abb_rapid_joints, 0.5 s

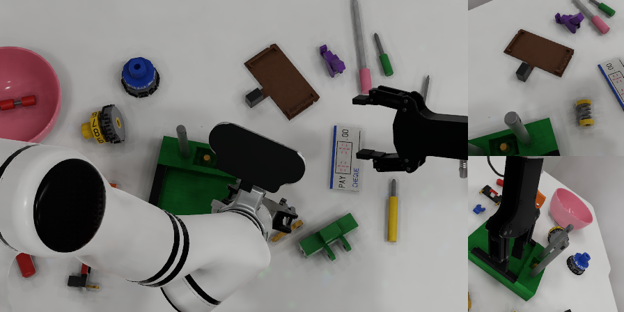R joints 69 79 -65 63 -90 -80 -22, 393 -173 175, 35 77 -53, 80 4 60, 62. L joints -108 -107 11 -86 132 -34 -118, 338 -52 91, 39 -22 -89, -50 -87 0, 35. Camera 102 9 1035, 30 -3 -95, -9 -100 0
T_ROB_R: MoveAbsJ [69.3,79.0,-65.4,62.9,-89.6,-80.0,-22.3], vmax, fine, tool0;
T_ROB_R: g_MoveTo 62.0;
T_ROB_L: MoveAbsJ [-108.0,-106.8,10.8,-85.7,132.3,-34.3,-117.5], vmax, fine, tool0;
T_ROB_L: g_MoveTo 34.5;

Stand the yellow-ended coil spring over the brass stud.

T_ROB_L: MoveAbsJ [-108.8,-108.2,8.7,-84.9,133.9,-38.4,-120.4], vmax, fine, tool0;
T_ROB_L: g_MoveTo 33.6;
